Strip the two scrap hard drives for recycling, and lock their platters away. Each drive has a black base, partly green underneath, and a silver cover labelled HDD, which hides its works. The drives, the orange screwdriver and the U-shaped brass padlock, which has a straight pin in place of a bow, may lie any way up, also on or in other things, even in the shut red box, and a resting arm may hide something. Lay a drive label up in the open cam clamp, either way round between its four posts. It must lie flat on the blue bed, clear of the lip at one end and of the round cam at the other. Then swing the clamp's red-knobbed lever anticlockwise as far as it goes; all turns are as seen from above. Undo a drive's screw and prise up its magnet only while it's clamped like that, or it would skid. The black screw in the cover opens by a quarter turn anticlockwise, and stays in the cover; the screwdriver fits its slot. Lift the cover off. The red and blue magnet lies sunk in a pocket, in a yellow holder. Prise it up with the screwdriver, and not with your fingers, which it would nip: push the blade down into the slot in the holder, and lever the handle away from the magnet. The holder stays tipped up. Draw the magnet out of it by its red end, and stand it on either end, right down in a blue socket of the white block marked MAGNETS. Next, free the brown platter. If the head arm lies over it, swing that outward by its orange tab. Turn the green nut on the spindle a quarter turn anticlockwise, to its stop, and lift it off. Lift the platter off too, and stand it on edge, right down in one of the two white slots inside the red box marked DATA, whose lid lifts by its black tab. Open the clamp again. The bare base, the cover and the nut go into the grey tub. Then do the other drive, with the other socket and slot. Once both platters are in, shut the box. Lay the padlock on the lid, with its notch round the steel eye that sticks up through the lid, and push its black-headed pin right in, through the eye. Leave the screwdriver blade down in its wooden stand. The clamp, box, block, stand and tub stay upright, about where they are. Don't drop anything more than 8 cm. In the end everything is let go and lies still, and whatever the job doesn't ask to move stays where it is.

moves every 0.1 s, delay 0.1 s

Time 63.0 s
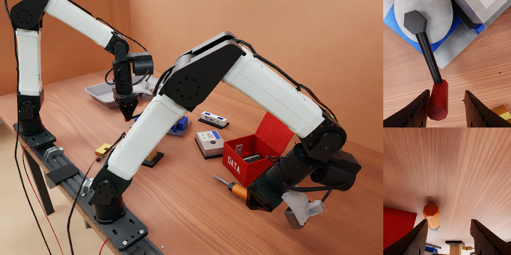C530 R535621369469589534431504427047 L440617467499600501543501410035

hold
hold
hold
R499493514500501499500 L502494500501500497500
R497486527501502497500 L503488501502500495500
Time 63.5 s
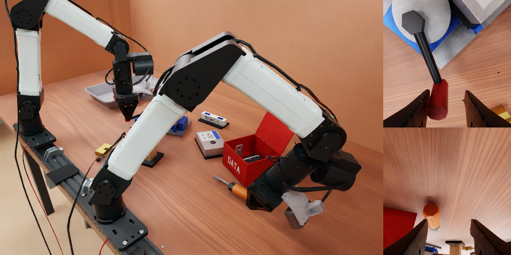C530 R536621369470589534431504428047 L440617467500600500543501410035

R495480537501503496500 L504482501502500493500
R492479535502502497500 L504482501502500493500
R489494535503503500500 L499471505502500495500
R486512534503504504500 L492463509501499498500
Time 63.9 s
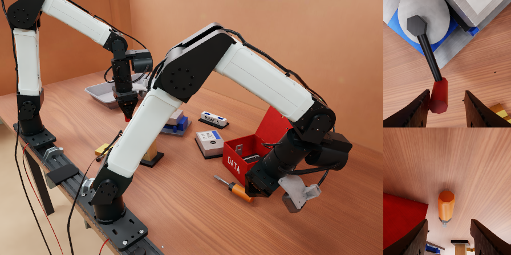C530 R536618377475591533431507428047 L440614467502600501543500410035

R484513527502504506500 L496467511501499497500
R486507519502503506500 L493476524504494493500
R489503511502502505500 L483486535505488493500
R490503508502502504500 L478491534505488496500
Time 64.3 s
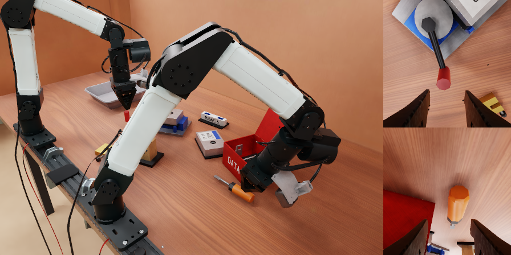C530 R534620382474590534429506429047 L439605471506600501548498413035

R490503508502501504500 L475496535506487496500
R490503508502501504500 L473500537506486496500
R493502507501500503500 L473500532506487497500
R495501505 L473499532506487497500
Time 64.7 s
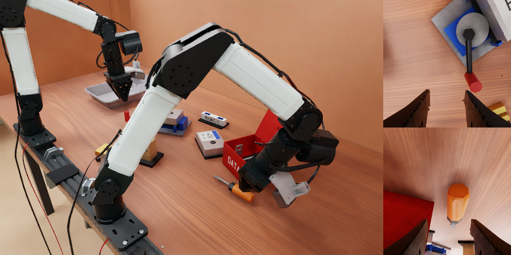C530 R533621383472589535429506430047 L434604481512599505561497421035

R497501502 L474499531506487497500
L473500532505486497500
L479501521504491499500
L480503517504493500500
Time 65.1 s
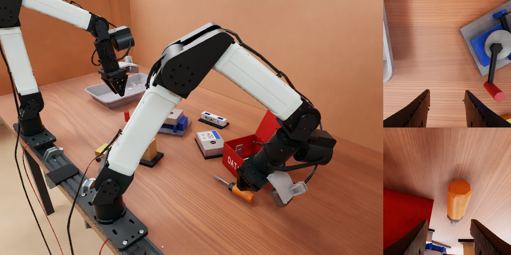C530 R532621384472589536429505430047 L429603489516598509570496429035

L481505515503493500500
L480506516503492501500
L481505514503493501500
L483504512502494501500
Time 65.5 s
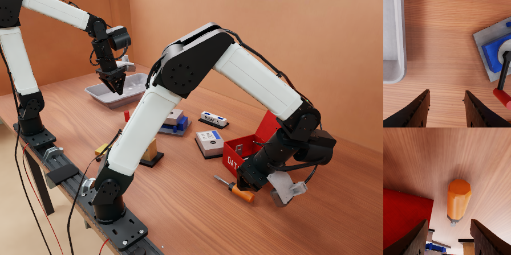C530 R532621384472589536429505430047 L427604493516598511574495433035

L483505512502494501500
L484505511502494501500
L484506510502495501500
L484506509502495502500
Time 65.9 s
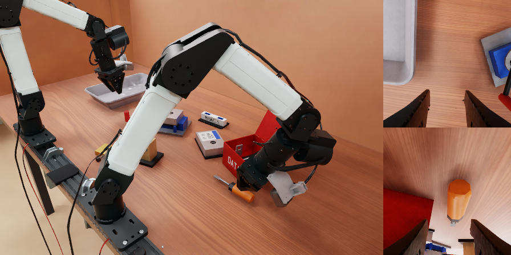C530 R532621384472589536429505430047 L425604496517598512577495436035

L485506506502496502500
L487505504501497502500
L487505503501497502500
L488504503501497502500
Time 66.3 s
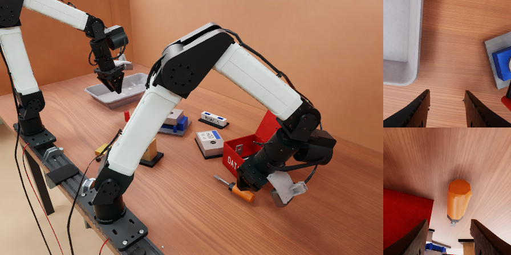C530 R532621384471589536429505430047 L425605497517598513577495437035

L488505503501498502500
L488505503502498502500
L490503503
L494500502
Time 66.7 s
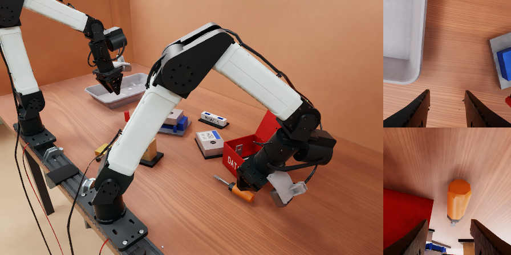C530 R532621384471589536429505430047 L423606497516598512578495438035

L497498503
L498499502
L498500501
hold
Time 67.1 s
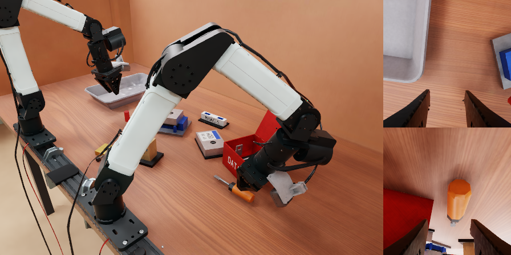C530 R532621384471589536429505430047 L422606497515598514579496439035

hold
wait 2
R498506500500500502500
R496511500500500503500
R494515500500500505500
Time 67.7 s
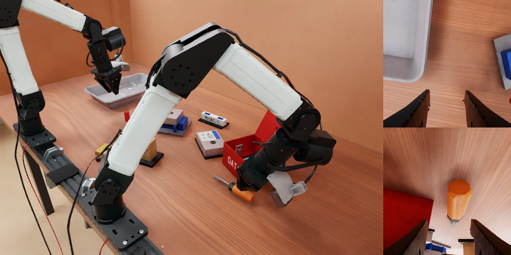C530 R532622384471589536429505430047 L422606497515598514579497439035

R493515500500501505500
R495513501500501504500
R497510501500500503500
R497511501500500503500
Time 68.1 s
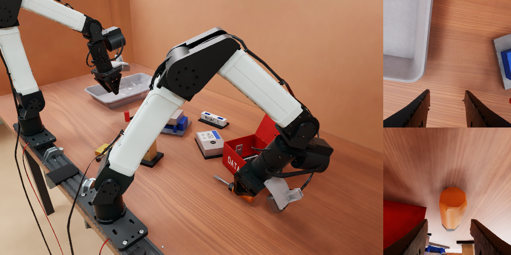C530 R530625384468588535428502430047 L422606497515598514579497439035

R497512501500500503500
R497512501500500503500
R497508501
R498505501
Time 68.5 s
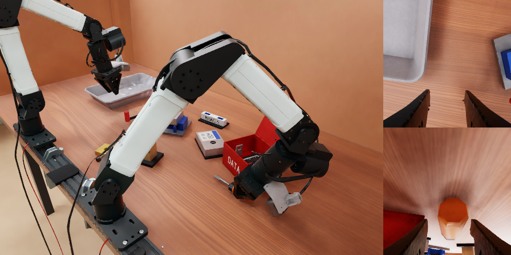C530 R530628384466587535428501430047 L422606497515598514579497438035

R499503501
R499503501
R499503501
R499503501
R499503501
hold
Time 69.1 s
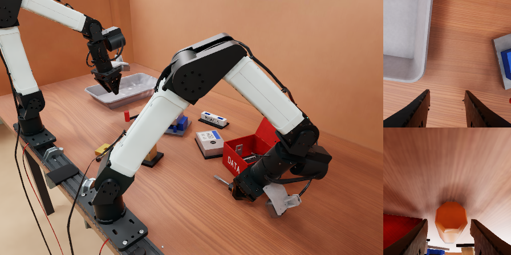C530 R530629384466587535428500430047 L422606497515598514579497438035

hold
R500500501500500500460
R500500501500500500460
R500500501500500500476
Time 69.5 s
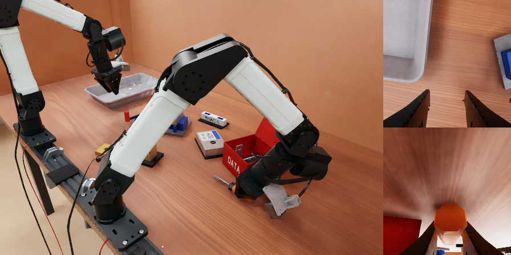C530 R529629384465587535429500430023 L422606497515598514579497438035

R500500501500501500478
R501500500500501500478
R500500500500501500478
hold
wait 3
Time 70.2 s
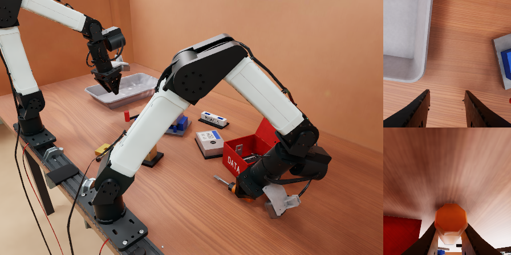C530 R529629384465587535428499430024 L422606498515598514579497438035

R504489501501500497490
R508479501501500493490
R512464502501500492490
R514449502501500491490
R504439504501497490490
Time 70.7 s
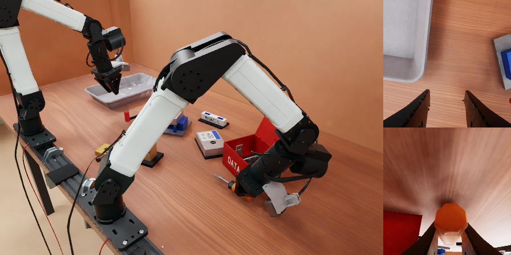C530 R528624384464587535428498431024 L422606498515598514579497438035

R497436507500495488490
R488431510500492484490
R485429511499491481490
R485426511498490478490
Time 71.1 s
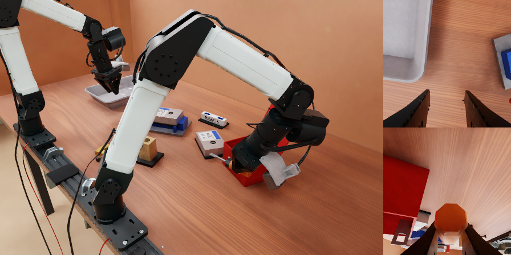C530 R524602388475591534434509426024 L422606498515598514579497438035

R486425510498490476490
R479438510497489477490
R474448510496489477490
R471461511496489476490
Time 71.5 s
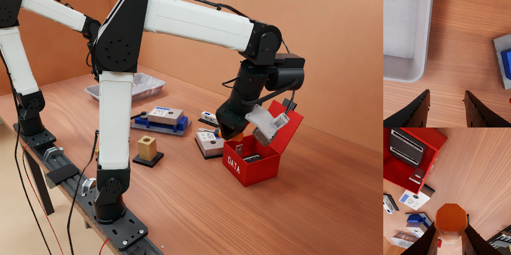C530 R518585393490595531446521418024 L422606498515598514579497438035

R470472509495489477490
R472482508495490477490
R474487508495490476490
R475491507495491476490
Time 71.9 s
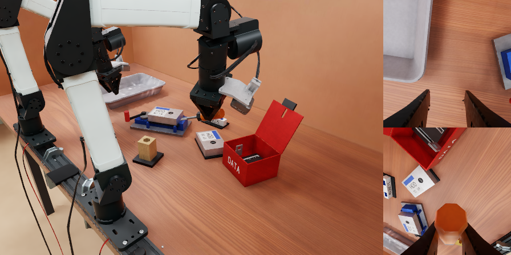C530 R506579400507595529465530411024 L422606498515598514579497438035

R476492507495492476490
R478493506495493476490
R479494506496493475490
R481494505496494475490
